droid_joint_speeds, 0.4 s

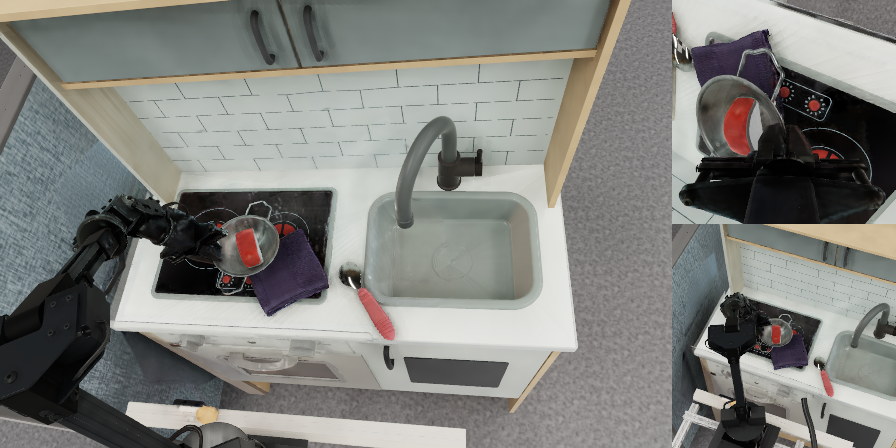R joints 26 10 28 -21 59 20, 274 78 136, 10 -35 -93, -32 87 -37, 6. Camera 8 -251 764, 44 22 -87, 13 -97 -19

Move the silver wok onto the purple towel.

[-0.23, -0.14, 0.31, -0.09, -0.24, -0.11, 1.00]
